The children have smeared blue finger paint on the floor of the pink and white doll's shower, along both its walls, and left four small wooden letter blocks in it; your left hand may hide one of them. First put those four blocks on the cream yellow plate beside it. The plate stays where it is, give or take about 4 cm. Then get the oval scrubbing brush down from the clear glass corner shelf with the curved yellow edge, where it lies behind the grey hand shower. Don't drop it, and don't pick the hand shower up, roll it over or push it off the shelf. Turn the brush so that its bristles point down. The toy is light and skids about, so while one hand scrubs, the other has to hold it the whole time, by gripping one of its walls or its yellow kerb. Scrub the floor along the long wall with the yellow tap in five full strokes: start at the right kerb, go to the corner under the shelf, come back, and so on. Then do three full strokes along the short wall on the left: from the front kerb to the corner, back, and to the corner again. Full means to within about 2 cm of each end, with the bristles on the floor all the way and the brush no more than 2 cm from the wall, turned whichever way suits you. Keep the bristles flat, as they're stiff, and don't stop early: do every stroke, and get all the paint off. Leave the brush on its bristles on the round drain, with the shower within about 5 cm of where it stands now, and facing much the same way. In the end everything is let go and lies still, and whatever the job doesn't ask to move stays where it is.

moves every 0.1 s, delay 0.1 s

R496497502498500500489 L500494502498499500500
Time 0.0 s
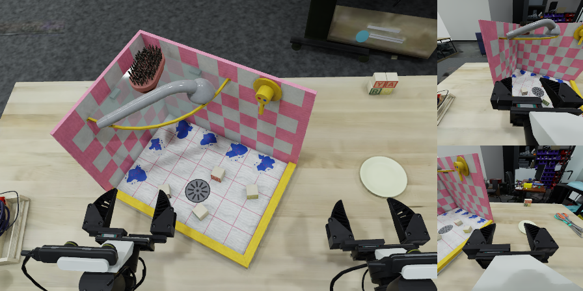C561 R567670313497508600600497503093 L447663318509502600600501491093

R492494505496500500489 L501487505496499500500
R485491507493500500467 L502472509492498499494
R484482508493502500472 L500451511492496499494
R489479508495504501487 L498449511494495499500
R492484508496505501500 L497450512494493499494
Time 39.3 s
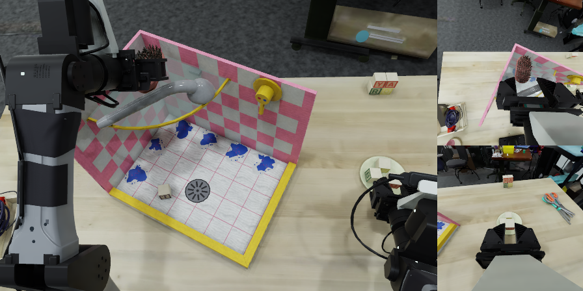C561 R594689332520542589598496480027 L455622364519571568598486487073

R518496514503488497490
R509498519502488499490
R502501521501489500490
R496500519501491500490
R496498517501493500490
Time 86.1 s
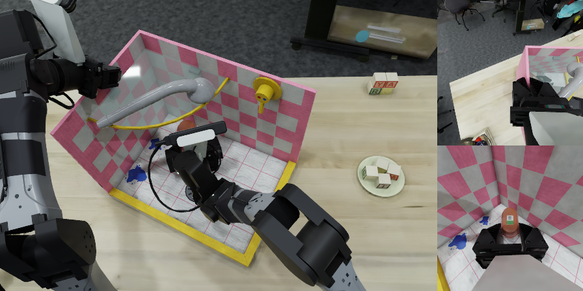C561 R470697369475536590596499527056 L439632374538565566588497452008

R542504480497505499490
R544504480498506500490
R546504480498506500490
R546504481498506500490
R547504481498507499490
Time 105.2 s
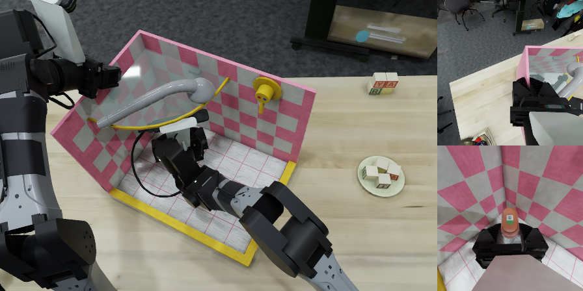C561 R459697377475537589596499527056 L439632374538565566588497452008

R492493494499497500490
R493479491499497500490
R496479487
R497480484
R503482475501499502490
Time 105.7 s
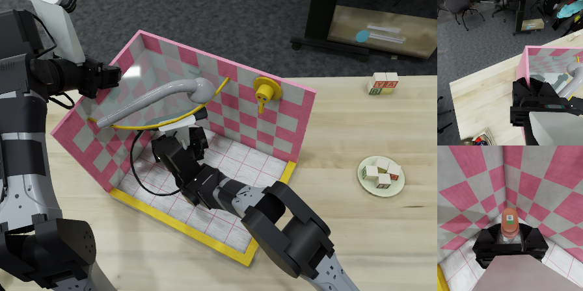C561 R459697375475540588596497528056 L439632374538565566588497452008

R509481468
R513480462502502503490
R514479461502503503490
R516478461502504504490
R517476463502504505490
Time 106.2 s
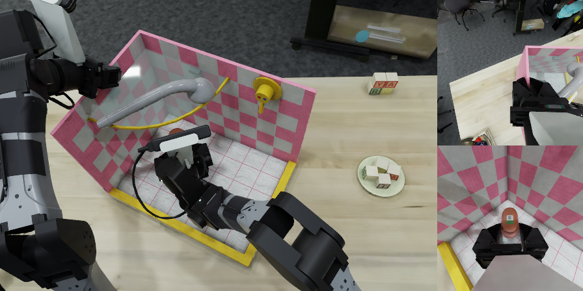C561 R463697361475541588596495529056 L439632374538565566588497452008

R519476464502504505490
R519476464502505505490
R519478463502505505490
R519479462502505505490
R519482464502505505490
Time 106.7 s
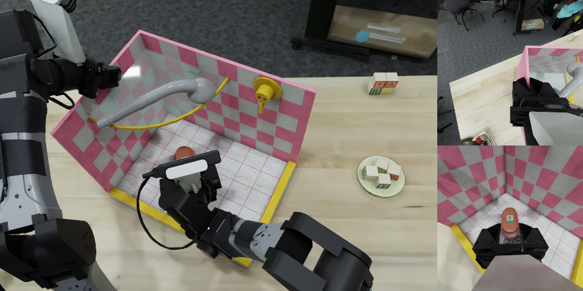C561 R469693345478541588596495526056 L439632374538565566588497452008

R518485469502505505490
R514488480501504504490
R511497488501504504490
R509504492501503504490
R508505493501503503490
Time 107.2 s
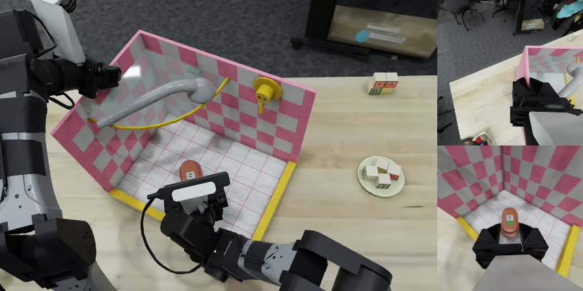C561 R473691335480540590597497523056 L439632374538565566588497452008

R505508495
R504509497
R504513497
R505518496
R504521496
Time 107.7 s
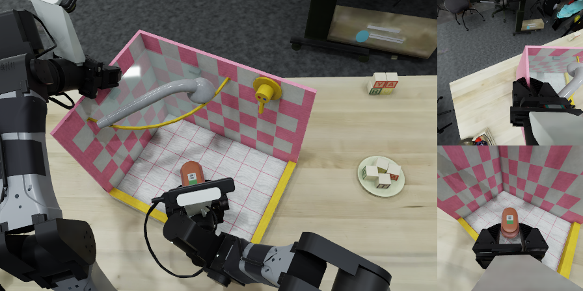C561 R474691334480537591598500522056 L439632374538565566588497452008

R504522496
R504521497
R505519496
R505516496
R504513496
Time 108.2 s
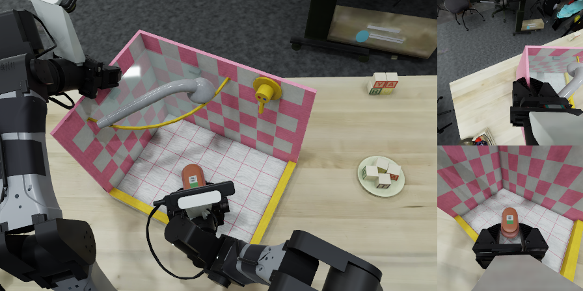C561 R474695334480537591598499522056 L439632374538565566588497452008

R504511497
R504511497
R503510497
R502506498
R501503499
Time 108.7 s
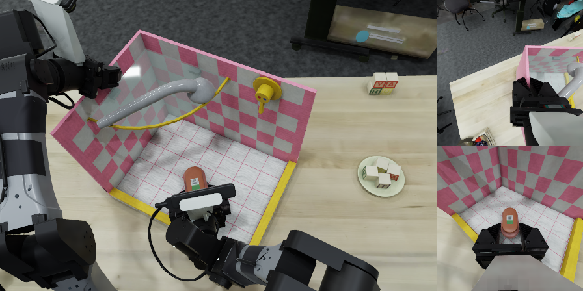C561 R475697333481538591598499521056 L439632374538565566588497452008

R501503499
R501503499
R501503500
R501503500
R500503499
R501503500
R501502500
R500502500
R500502500
R500502500
R500502500499499499524 L500500500500500500528
R500502500499499499524 L500500500500500500528
R500501500500499500515 L496504500499499503518
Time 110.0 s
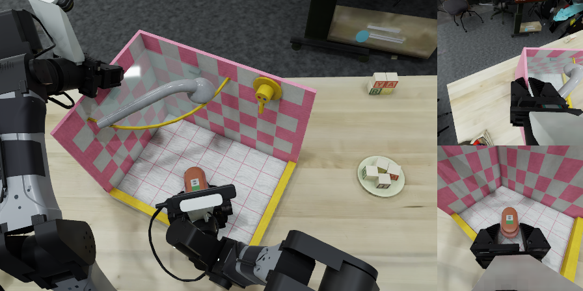C561 R475698333481538590598498521072 L441628374542562567587495450025

R498496501 L486520505495496507500
R497495501 L483530508493495507500
R497495501 L481533508492494507500
R499487496 L480526505494494508500
R500478491 L479517501496493508500
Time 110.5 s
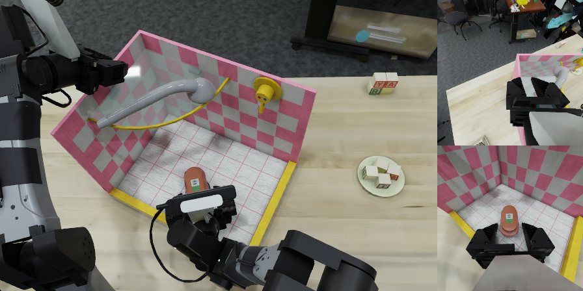C561 R475699333481539590598498521079 L443623372545558568585495448035

R503460482 L478498493500492508500
R503439475502500504500 L478481486504491508500
R501434478503501507500 L478474483506491508500
R502441484504503508500 L479470481507491508500
R503462494504504507500 L482480486505493507500
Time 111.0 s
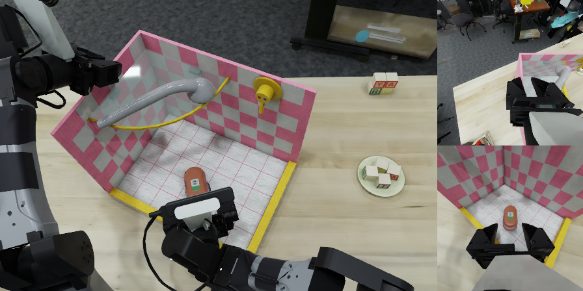C561 R476689324480543588597494525079 L440620370541556572587500451035

R501473499504504506500 L484492493502494506500
R500477501503504506500 L485500497500494505500
R500478501503503506500 L485502499499494505500
R499477502503503506500 L486502499499494505500
R498476502504503506500 L485502499499494505500
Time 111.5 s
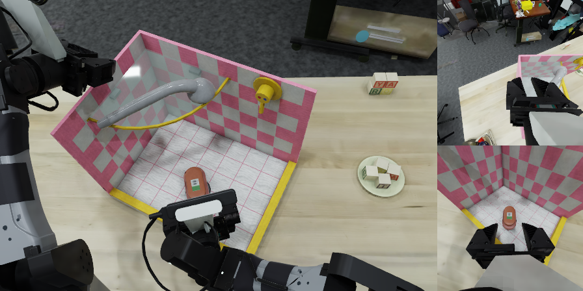C561 R477686323481542589597495524079 L439616368539554574587503452035

R498479502503502505500 L487501498499495504500
R497484501502502504500 L490501498499496503500
R498490501 L495499499500498502500
R499496501 L498497499
L500497499
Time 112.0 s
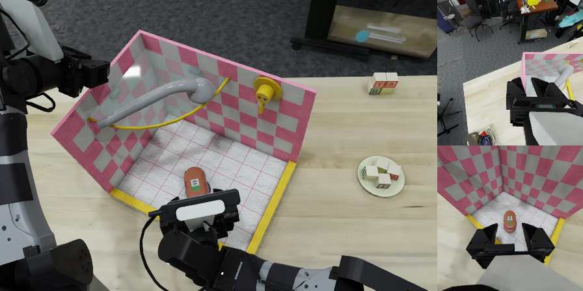C561 R477680323481538590598499521079 L435617368534557575589505456035

L501497499
L501497499
L501497499
L501497499
L501497499
L501497499
L501498500
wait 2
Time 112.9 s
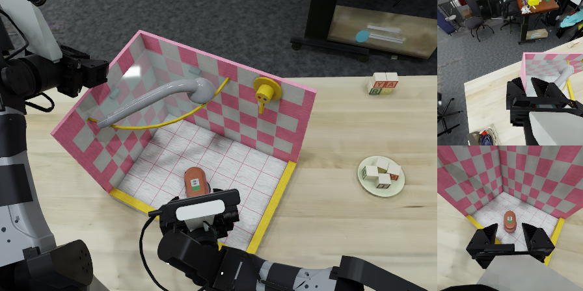C561 R477680323481538590598499521079 L435616368533557576590506456035

hold
hold
hold
hold
hold
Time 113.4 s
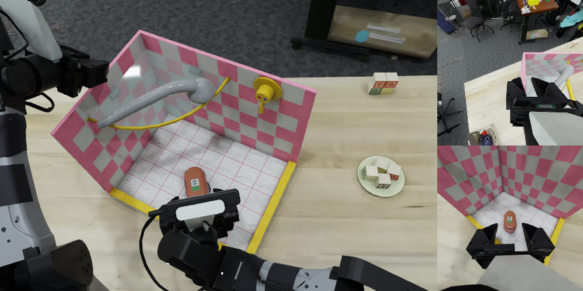C561 R477680323481538590598499521079 L435616368533556576590506456035

hold
hold
hold
hold
hold
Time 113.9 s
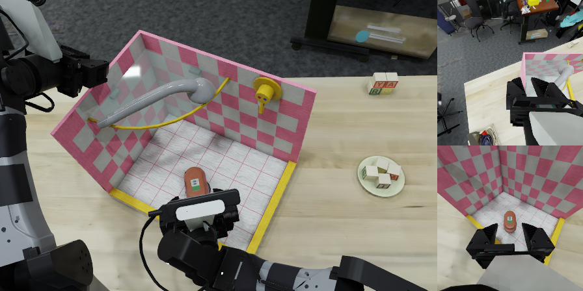C561 R477680323481538590598499521079 L435616368533556576589506456035

hold
hold
hold
hold
hold
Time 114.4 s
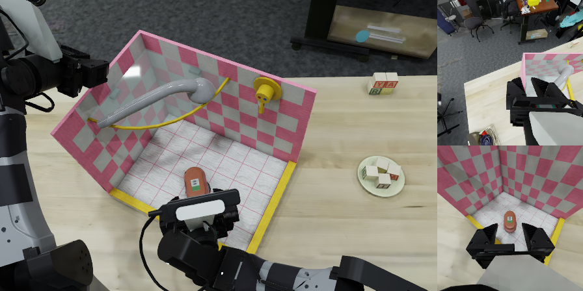C561 R477680323481538590598499521079 L435616368533556575589506456035

done
